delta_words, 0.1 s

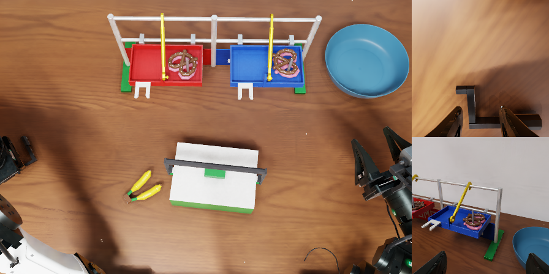R 287 664 228, -36 3 93, 93 0 36, 59. L -436 876 251, 10 98 18, -54 -10 84, 29. Camera 901, -1 94 33, 100 1 0

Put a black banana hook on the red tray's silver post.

R right 0 close 1 L right 9 down 8 near 6 tipnear 1 tipright 1 close 1
